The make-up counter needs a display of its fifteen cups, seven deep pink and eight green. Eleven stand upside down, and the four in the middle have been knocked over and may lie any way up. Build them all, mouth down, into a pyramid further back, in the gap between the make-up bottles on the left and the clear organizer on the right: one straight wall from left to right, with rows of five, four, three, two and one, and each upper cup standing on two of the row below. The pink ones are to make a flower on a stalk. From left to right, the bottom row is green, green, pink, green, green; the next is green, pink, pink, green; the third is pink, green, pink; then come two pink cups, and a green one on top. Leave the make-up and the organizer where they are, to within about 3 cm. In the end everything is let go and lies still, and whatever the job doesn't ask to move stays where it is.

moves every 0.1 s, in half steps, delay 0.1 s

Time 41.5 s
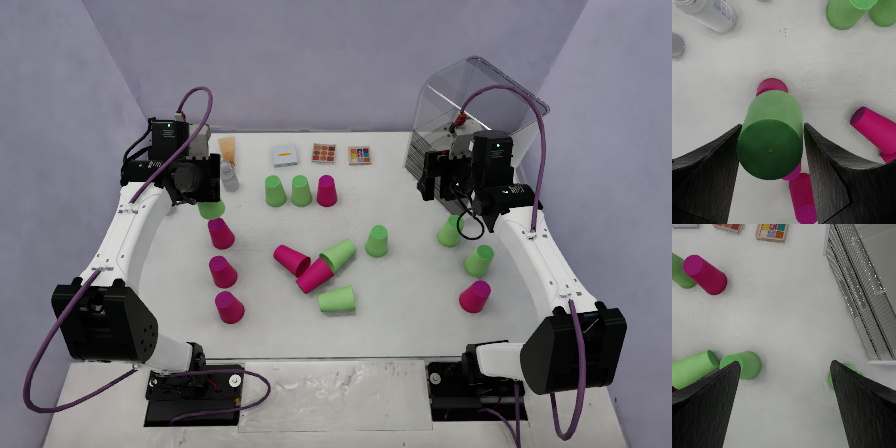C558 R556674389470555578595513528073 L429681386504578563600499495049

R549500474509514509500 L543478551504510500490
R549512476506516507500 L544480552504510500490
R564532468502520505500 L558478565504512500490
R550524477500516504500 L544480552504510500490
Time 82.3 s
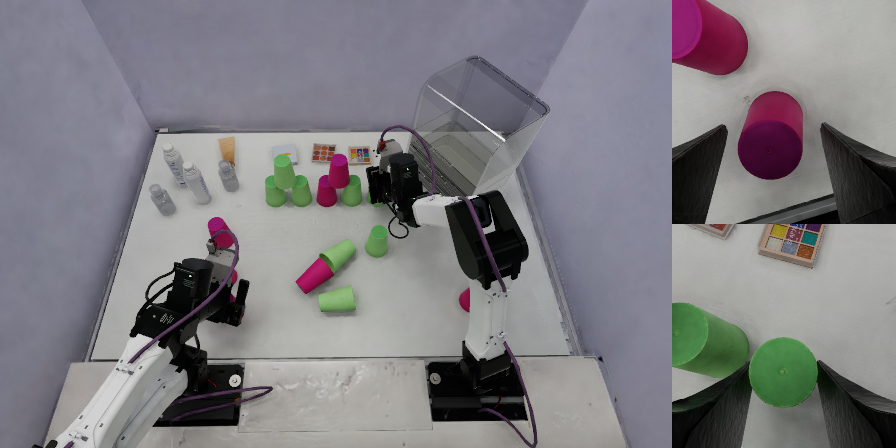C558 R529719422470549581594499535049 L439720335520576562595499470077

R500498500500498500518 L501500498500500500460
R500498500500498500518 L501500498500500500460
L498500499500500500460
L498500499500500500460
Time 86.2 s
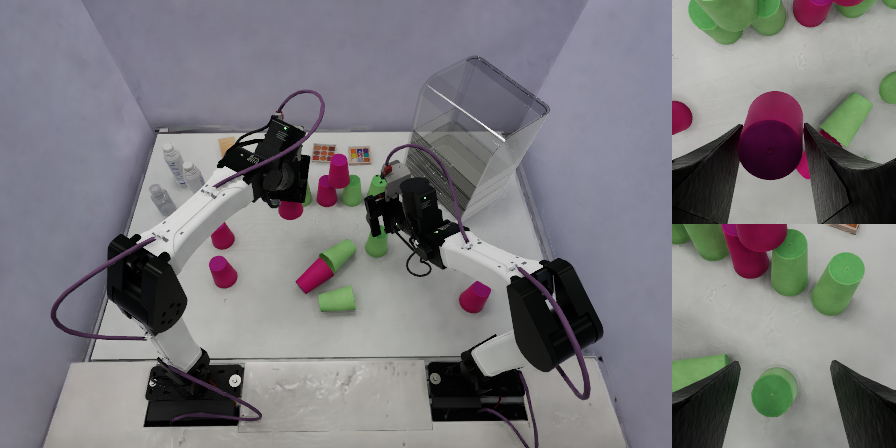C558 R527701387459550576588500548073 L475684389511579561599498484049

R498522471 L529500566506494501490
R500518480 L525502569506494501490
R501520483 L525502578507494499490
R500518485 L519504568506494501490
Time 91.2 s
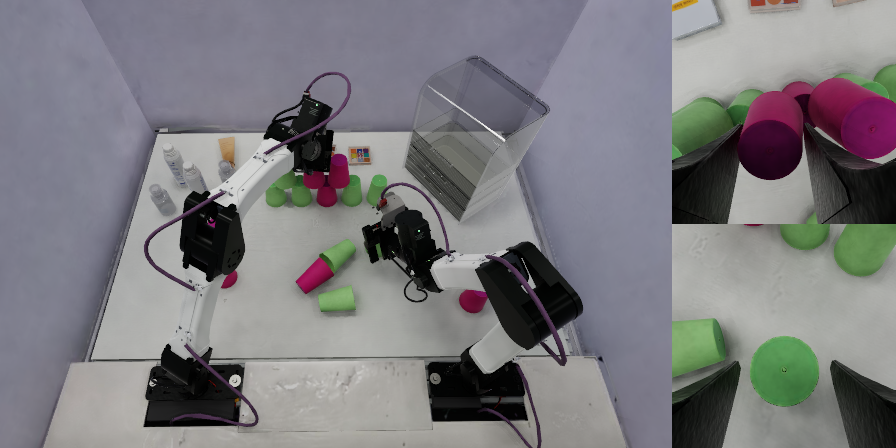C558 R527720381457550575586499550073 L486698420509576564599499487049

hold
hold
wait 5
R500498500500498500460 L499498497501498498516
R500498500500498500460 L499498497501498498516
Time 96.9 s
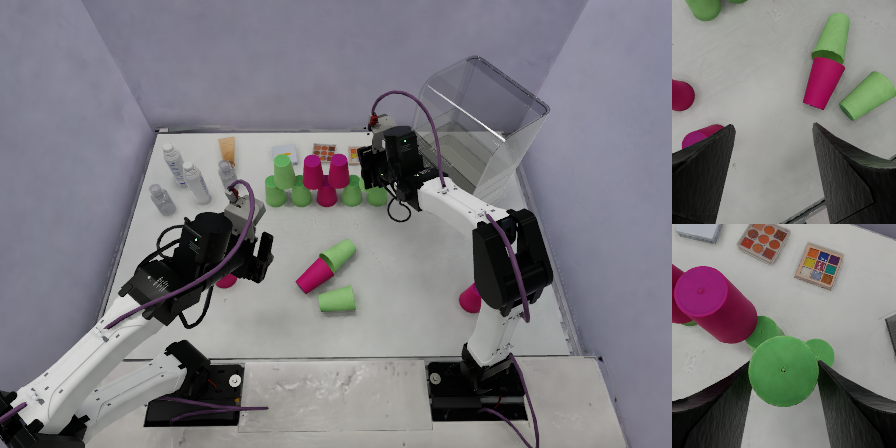C558 R522694415465552578591499542050 L462680348540556572588499453064

R499486513 L518512500496510503500
R501492507 L512508499497506501500
R502496505 L507502499
L503500499
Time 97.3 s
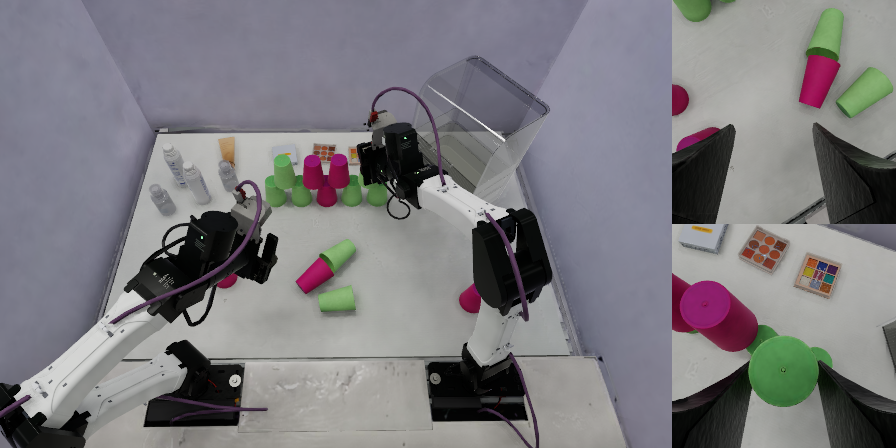C558 R521692416464550579591499542050 L464681348542558570586499449064

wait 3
R495500506
R493502515
R490506522
R490512522
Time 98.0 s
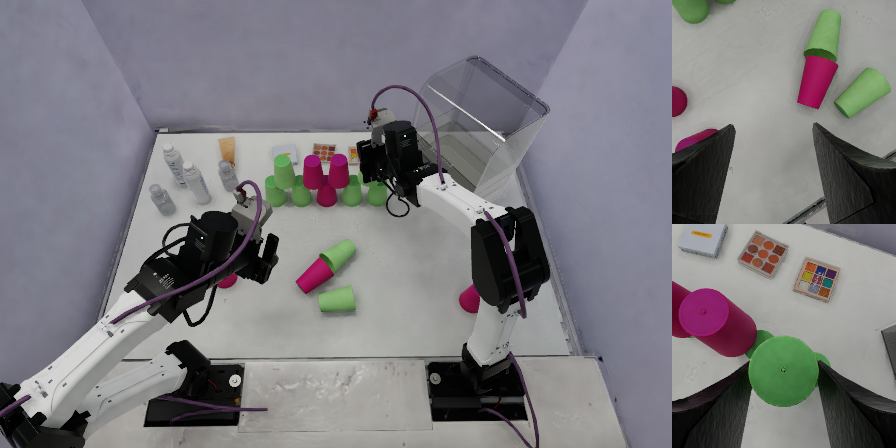C558 R521691418464550579591499542050 L464681348543558570586499449064

R492518516
R494520513
R496514505
R498512504
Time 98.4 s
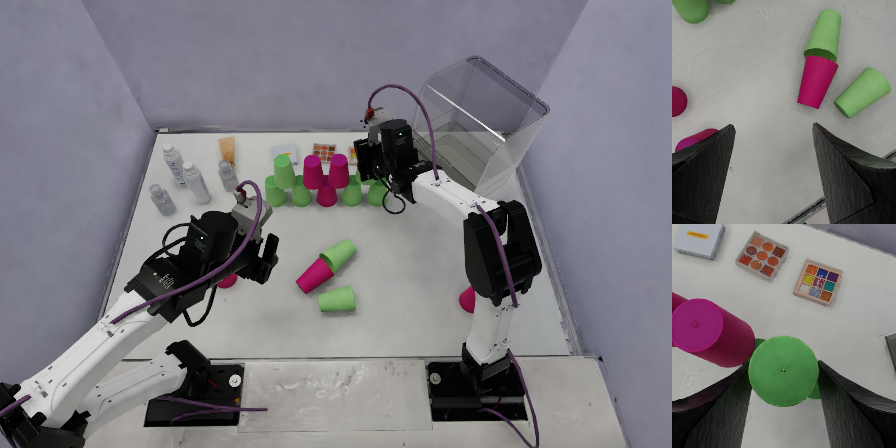C558 R520694421464551579591499542050 L464681348543558570586499449064

R497512501
R497512501
R500520500
R500528496
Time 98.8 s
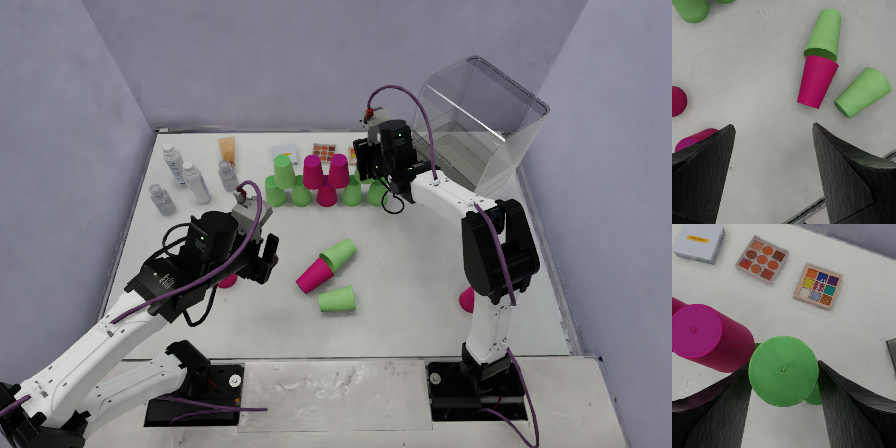C558 R519694422464549579591499542050 L464681347542558570586499449064

R501528494
R502528490
R503528488
R504528486
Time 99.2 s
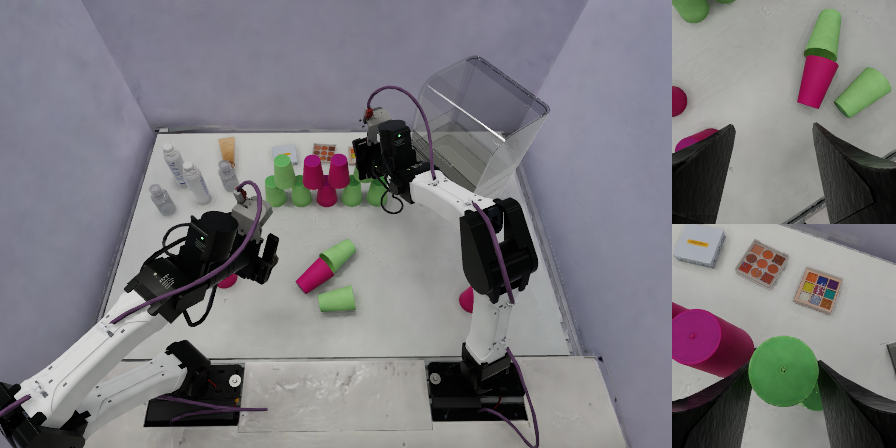C558 R519694423464548580591499542050 L464681347542558570586499449064

R504530486495500497490
R505532485495500497490
R504528486495500497490
R502518490
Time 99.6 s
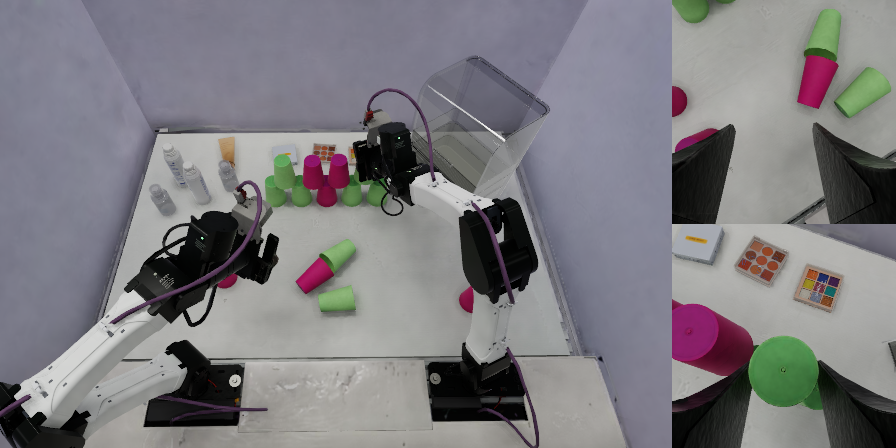C558 R519697422464549579591499542050 L464681347542558570586499449064

hold
hold
hold
R498498499500500500520
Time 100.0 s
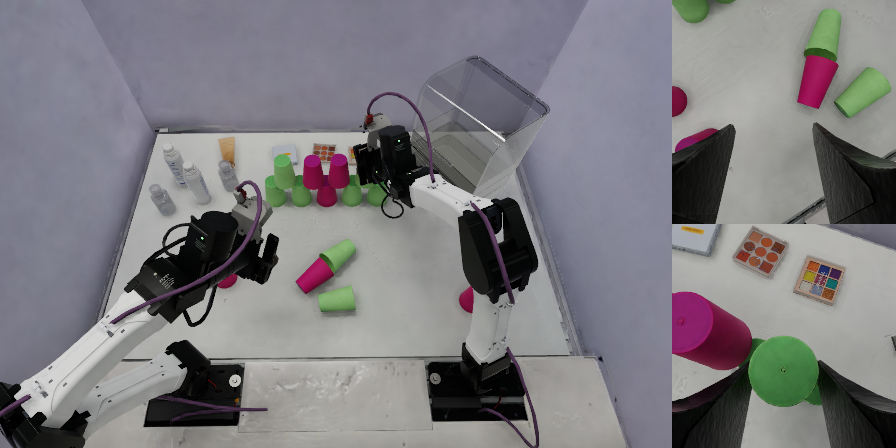C558 R520698421464550579591499542050 L464681347542558570586499449064

R500498500500500500520
R500498500500500500519
hold
hold
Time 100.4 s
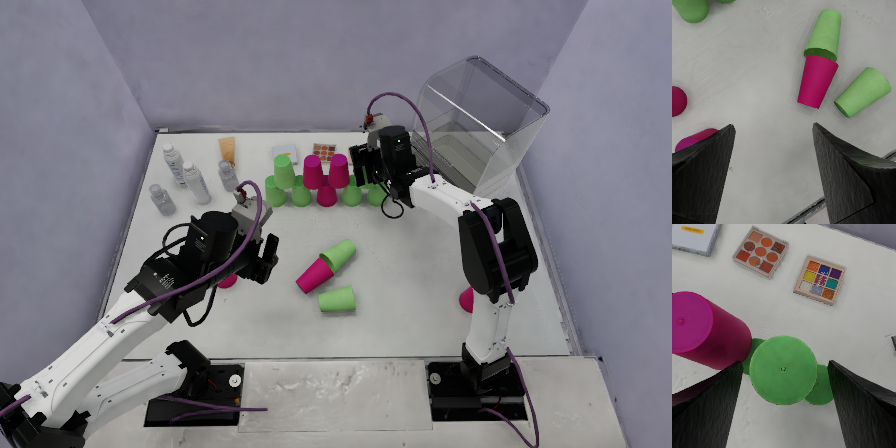C558 R520699421464550579591499542068 L464681347542558570586499449064

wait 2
R503492493 L502500501499500502500
R506484487 L505498504496502503500
R515464467 L511494510493504506500
R522442448 L517490515490504507500
R521438450 L515480511493504506500
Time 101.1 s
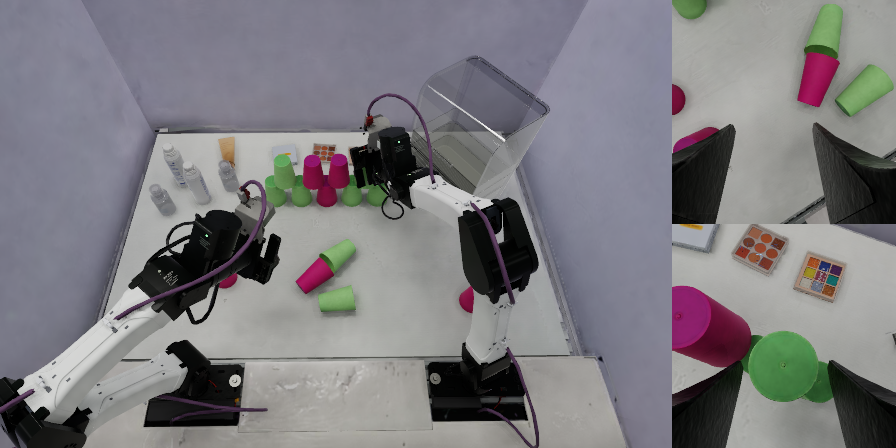C558 R521699419465552578591499542068 L465683349541562567586499449064

R533422449504502502500 L520472514496506505500
R547428447502504501500 L523474513493506506500
R561446436495506497500 L528476515489508508500
R578458433493510497500 L535482521486510511500
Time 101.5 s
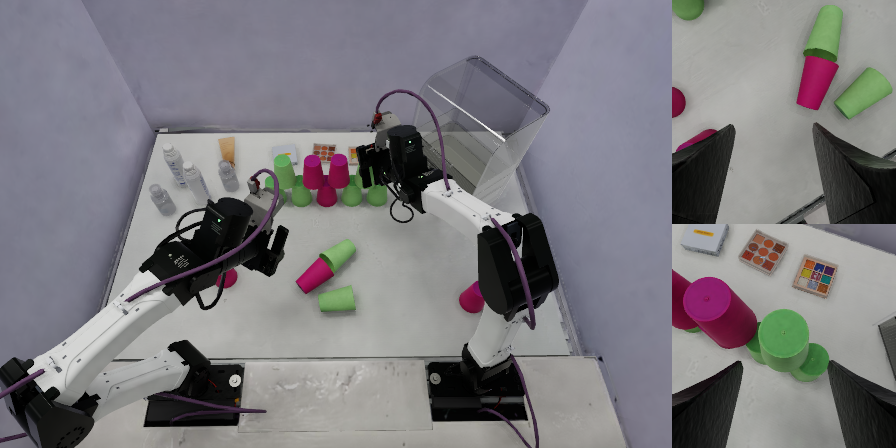C558 R524690413464549580591499541068 L468681351540564565586500448064

R584464433493512497500 L536486521485512513500
R587476432493514497500 L541488521484512515500
R567486445490510498500 L532490513486512511500
R566492445490510498500 L533492513486512511500
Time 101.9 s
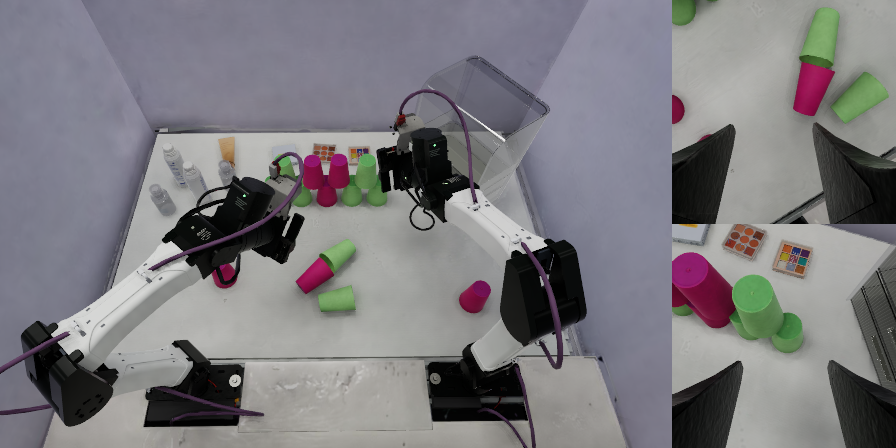C558 R535684406470550581594499535068 L474681356537571559584501446064

R567494441490512498500 L534496516483512512500
R578500428490514498500 L544500523482514516500
R564496439492510498500 L539502516483512512500
R561494440494510499500 L536510512482512514500
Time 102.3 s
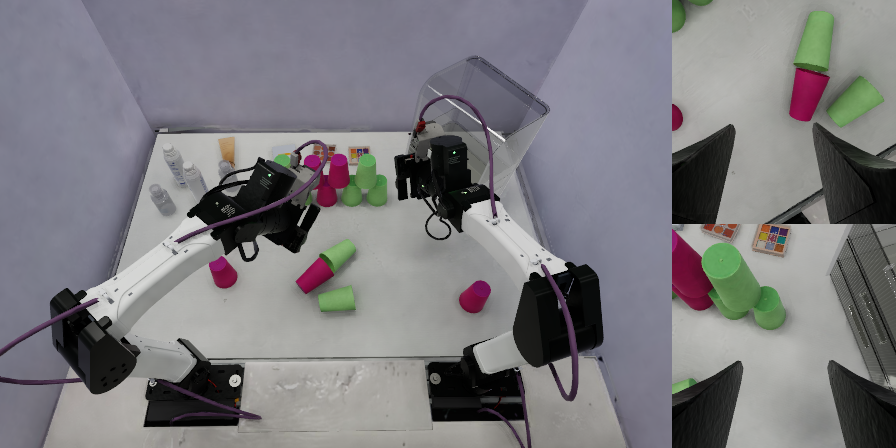C558 R545683399475552582596499529068 L480681361535578553582502443064

R560500438492512498500 L534512512482512514500
R569514424490514498500 L544512520481514513500
R557510434490510498500 L537512515483512512500
R554510432492512498500 L533522509481512513500
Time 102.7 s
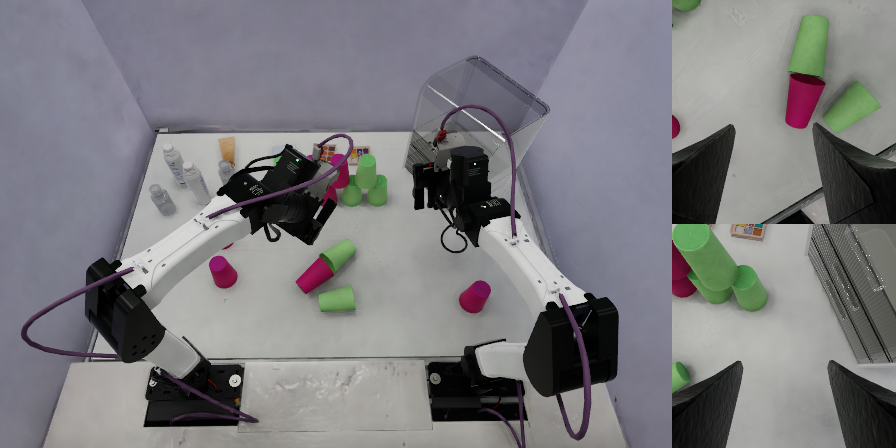C558 R555682391481553583597499523068 L486685365531583546580503440064

R554516432490512498500 L534524507481512513500
R561528420487514499500 L542526513480514515500
R552524431487512499500 L534522507483512512500
R547524432489512499507 L530532503481512513505
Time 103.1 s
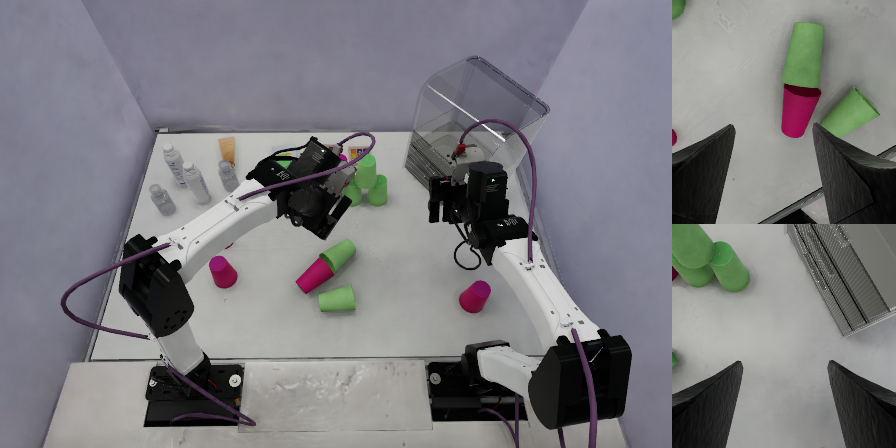C558 R563683382487554583599499516068 L492689369527588538578503437064

R543530427489512499507 L527534499481512513505
R552542416487514499505 L536538508478514514500
R542534429487512499500 L530532503482512511500
R538536432489512499500 L524538496481512513500
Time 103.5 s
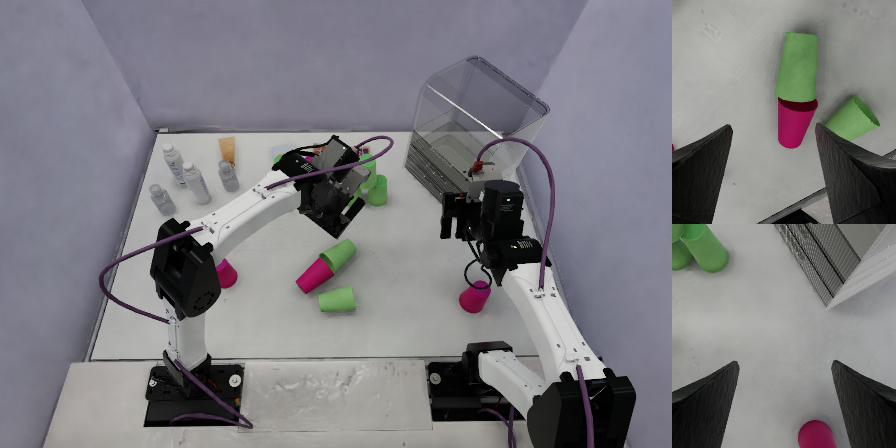C558 R571686373494556583600499508075 L498696373523592531576503435069

R536544428487512499500 L519538491481512513500
R543558416485516500500 L526538497481512513500
R533546429487512500500 L521532497482510509500
R529546432487512500500 L514536489482510511500
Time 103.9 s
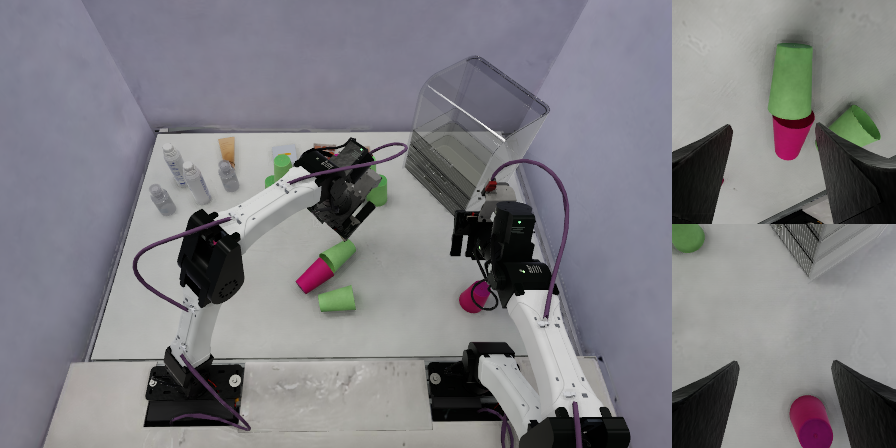C558 R577691364500557582600499501075 L502703375519595524573503432069

R528554431487512500500 L509530485482508509500
R528564425484514501500 L512524488483508508500
R524556434487512500500 L512522488485508508500
R517548444487510500500 L507520485485508508500
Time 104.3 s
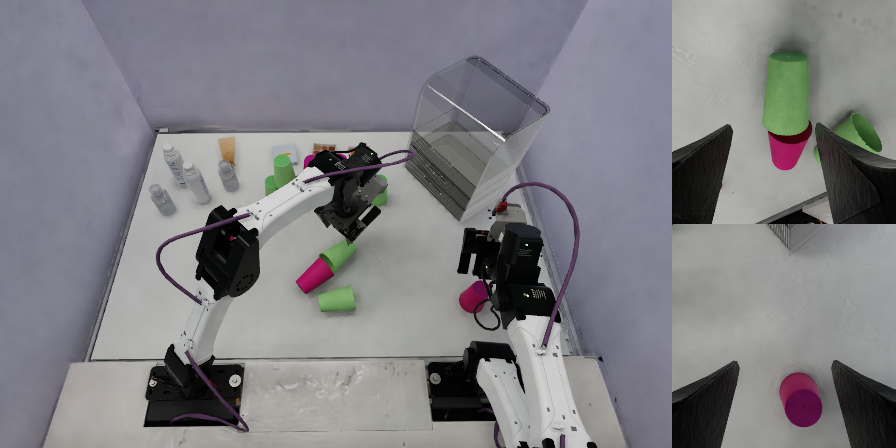C558 R582696355506559581600499493075 L505709375516597519572502431069

R513546453487508500500 L503516484486508507500
R511546457486508502500 L501512483487508505500
R510542460488506501500 L500508485489506506500
R507536466488504501500 L501506487489506504500
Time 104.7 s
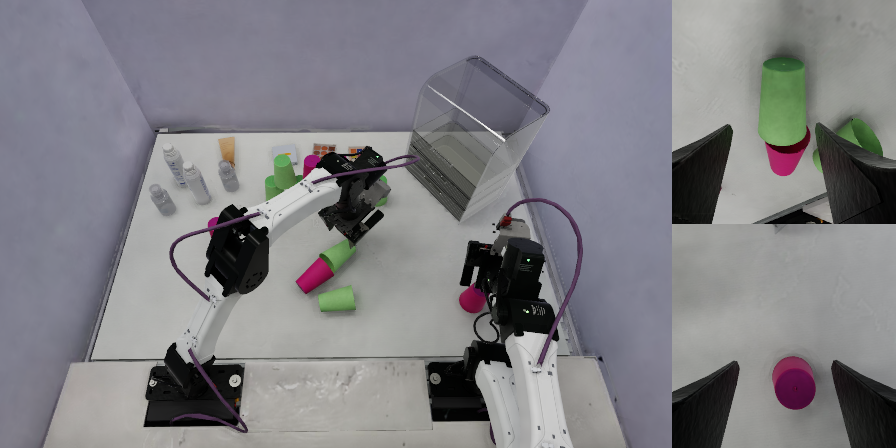C558 R584701350510560579599499488075 L506712375514598515571501430069

R505532469488504501500 L501504487489506504500
R503526475488502501500 L498502486491506505500
R502524477490502502500 L498502486491506505500
R503528475490502502500 L499502484491506505500
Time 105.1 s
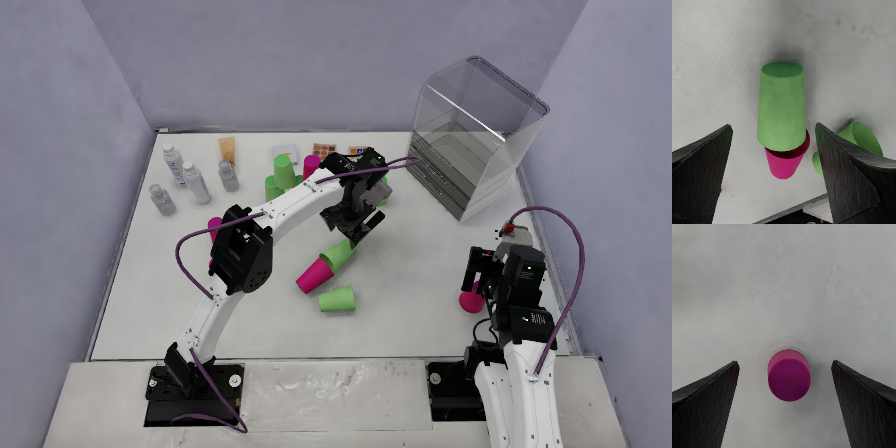C558 R585702348512560579599499485075 L507714376513598514571501429069

R504530473490502502500 L498504486489506504500
R501528474488500501500 L498504486489506504500
R499522479491498500500 L498500486491506505500
R494518484491498500500 L496498485492504503500
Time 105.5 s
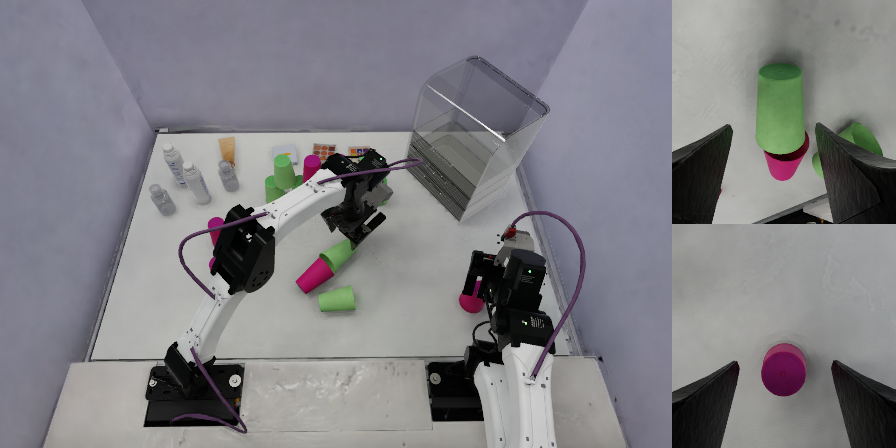C558 R586704346514561578598499483075 L507715375512598513570501429069

R495518487491498500500 L496494485492504503500
R495518487491498500500 L495494487492504503500
R495516487492498503500 L495494487492504503500
R495516487493498501500 L495496487493504501500
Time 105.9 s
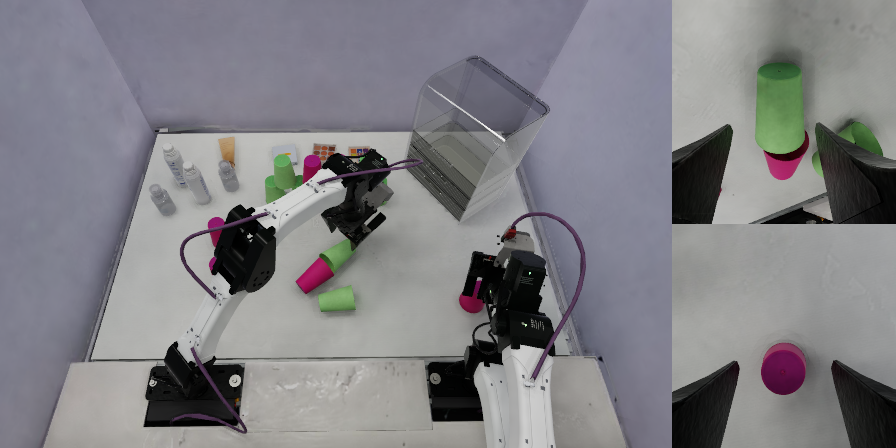C558 R586705346514561578598499483075 L507715375512599512570501429069

R495510491495498502500 L496500489495504502500
R498504495 L497502492
L498502495
hold
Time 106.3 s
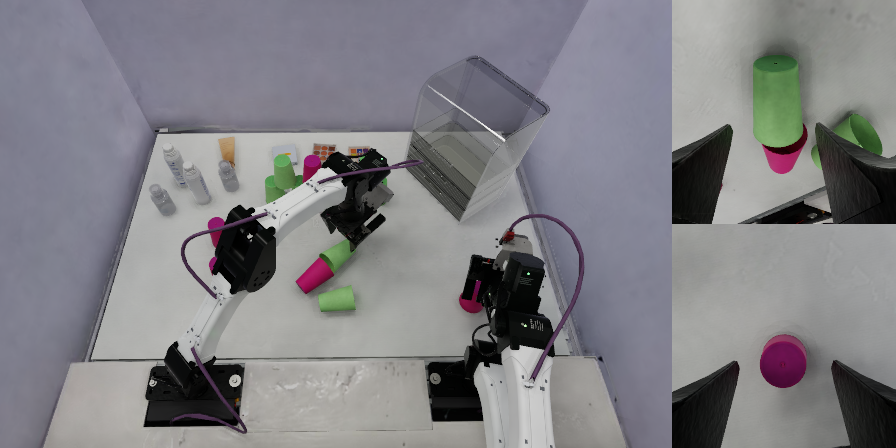C558 R586707344514564576599499483075 L507714374511599510569499427069

hold
R501496503
R501496503
R501498503
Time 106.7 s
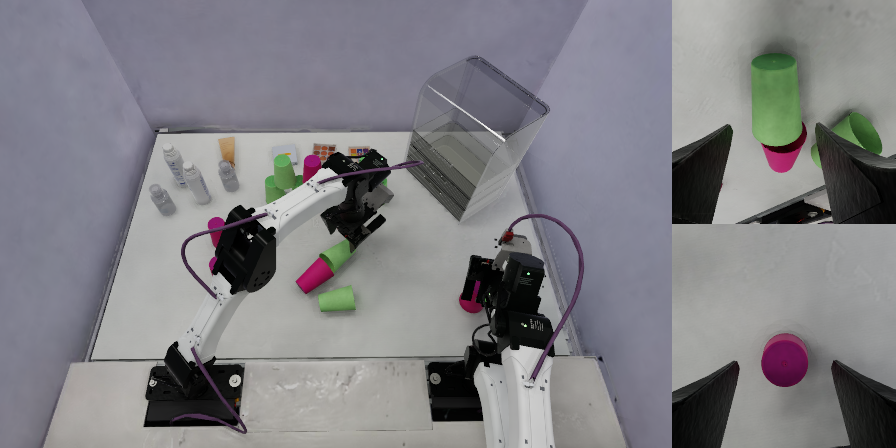C558 R586707344513564576599499484075 L507714373511599509569499427069

R501498503
R501498503
R501496503
R501498503
L501512503
R501498503 L501522503
R501498503 L501540503
L499554502
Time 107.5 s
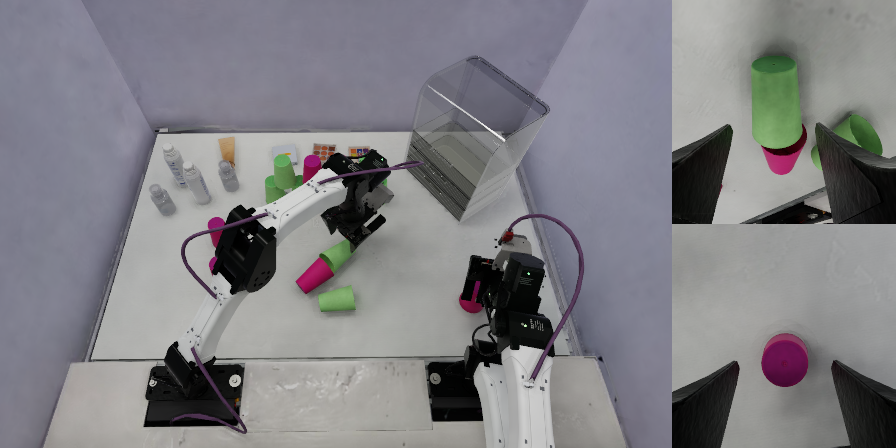C558 R586707344513564576599499484075 L507715374511599509569499427069

L501542503
R501496503 L504538506
R501496503 L507532508
R501496503 L504536506
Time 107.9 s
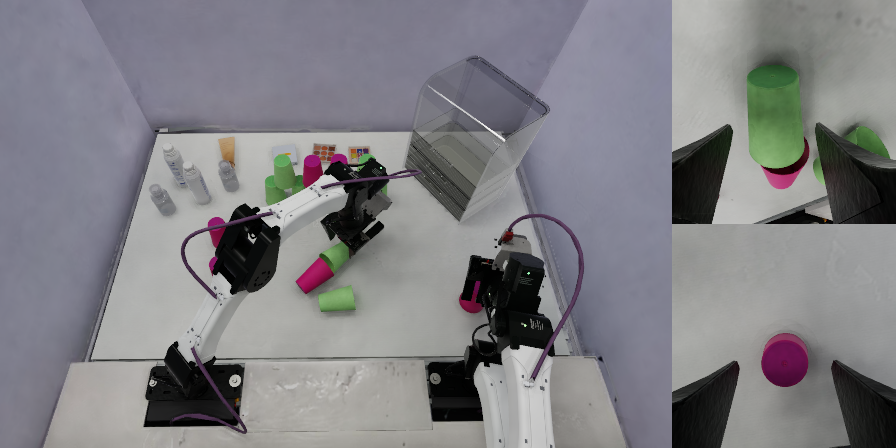C558 R586707344513564576599499484075 L507722373510599509569499427069

R501496503 L503534504
L503532504
L501530503
L501526503
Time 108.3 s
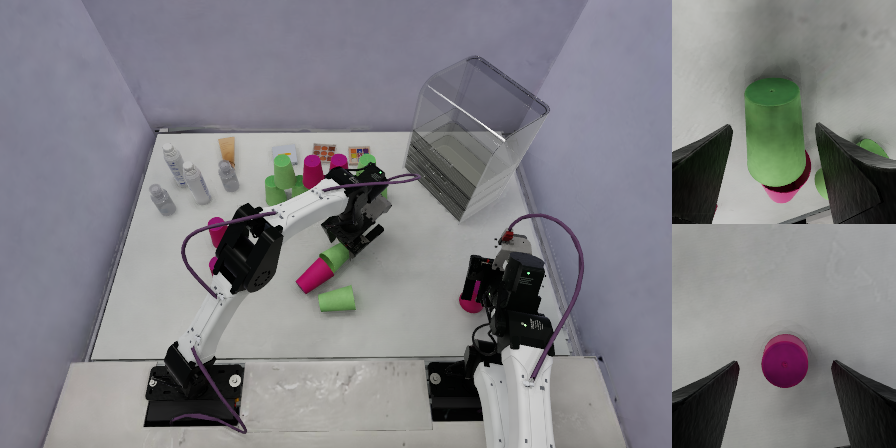C558 R586707344513564576599499484075 L507725374511599509569499427069

L500524500
L500524500
L498520499
L498518499
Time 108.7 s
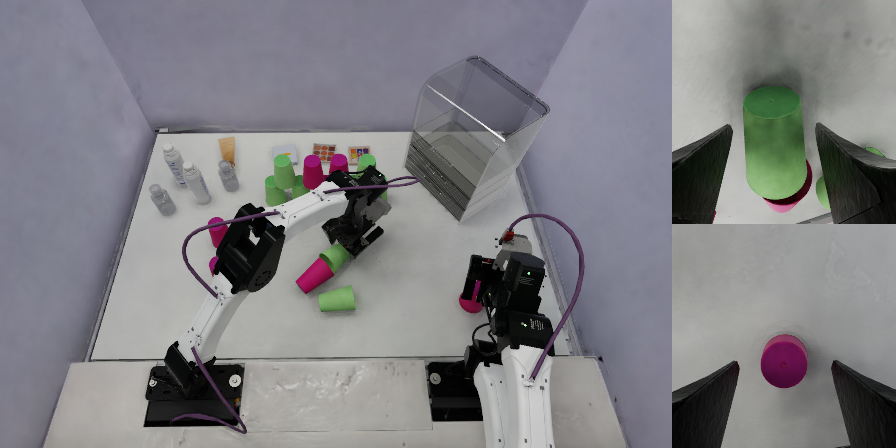C558 R586707344513564576599499484075 L507728374511599510569499427069

L500514500
L498512499
L498510499
L496510498
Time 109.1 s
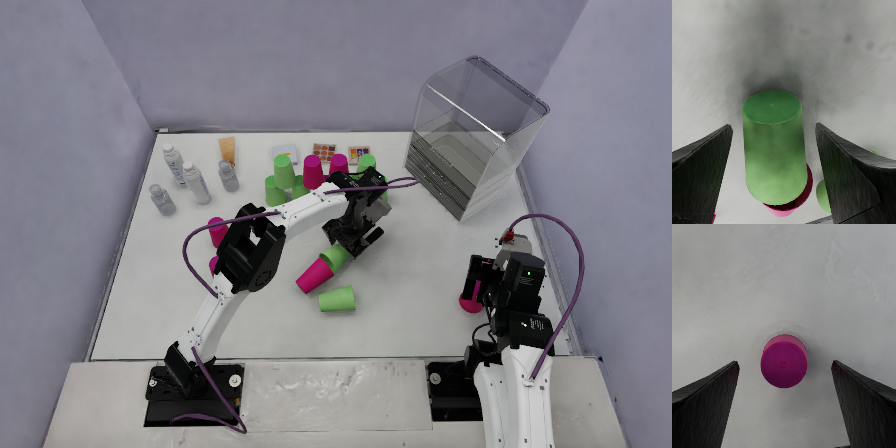C558 R586707344513564576599499484075 L507729374512599510568499427069

L496510498
L496508498
L498506499
hold
hold
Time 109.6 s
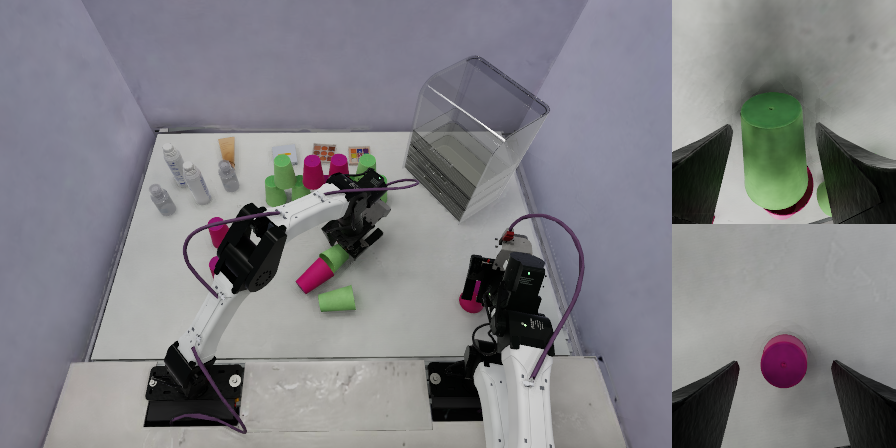C558 R586707344513564576599499484075 L507730374511599510568499427069

hold
hold
L498500499500500500460
L498500499500500500460
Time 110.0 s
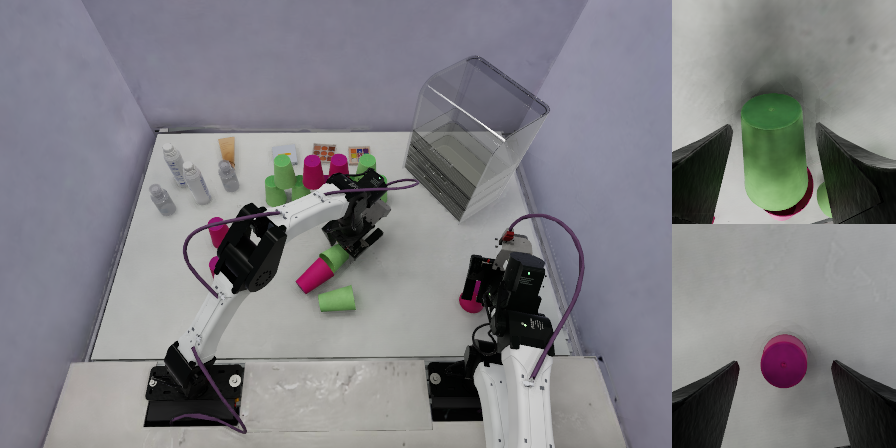C558 R586707344513564576599499484075 L507730374511599510568499427064

L498500499500500500460
L500498500500500500460
L500498500500500500460
L500498500500500500460
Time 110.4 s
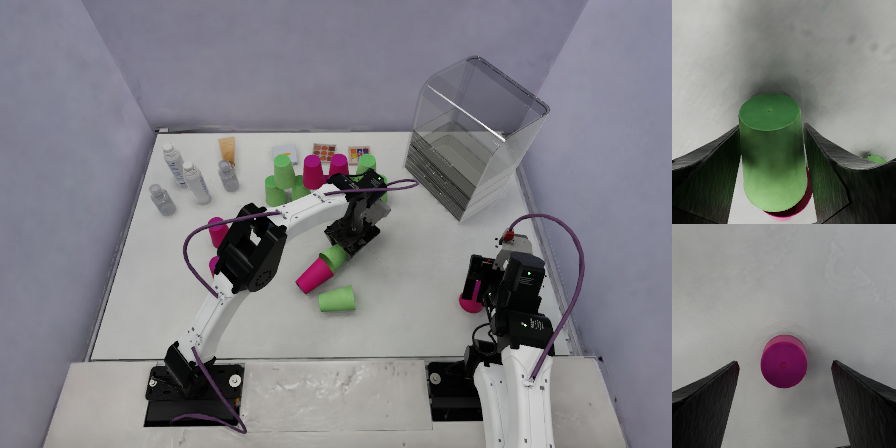C558 R586707344513564576599499484075 L507730374511599510568499427049

L500488500
L500480500
L504454506504500495490
L507428512508502493490
L518402528519504482490
L529378547531506472490
L537364562542508462490
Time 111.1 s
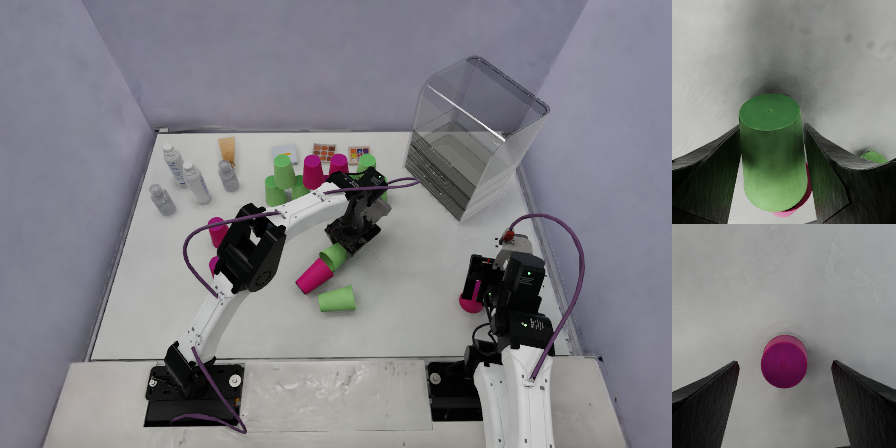C558 R586706344513564576599499484075 L508727374513599511568499426049

L543354573550508455490
L543358578554508450490
L538370579553508452490
L533378581554506450490
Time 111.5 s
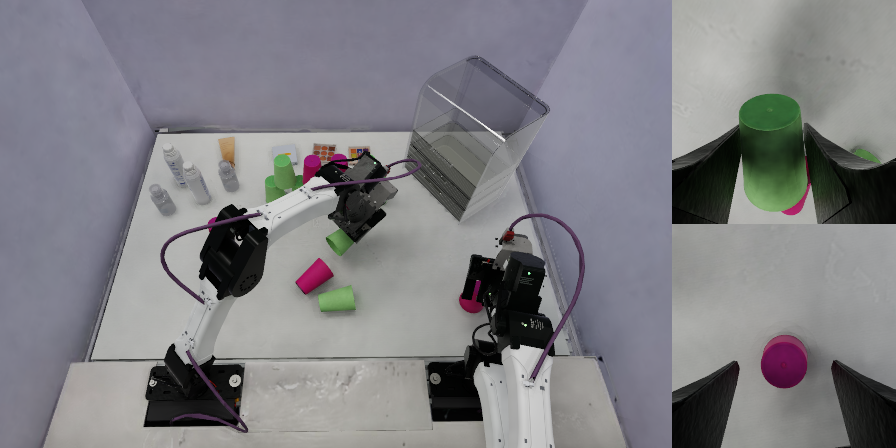C558 R586706344513564576599499484075 L512715380528592526565502424049

L531378585556506451490
L527372579557506449490
L527358579560506446490
L523352575563504445490
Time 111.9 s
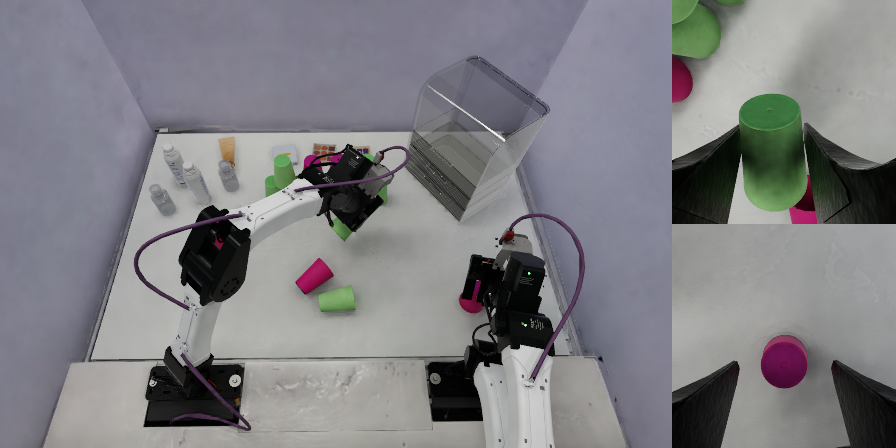C558 R586706344513564576599499484075 L513708388542581541564505423049

L520366560552504456490
L517364559552504456490
L512362554552504454490
L500362548556504451490
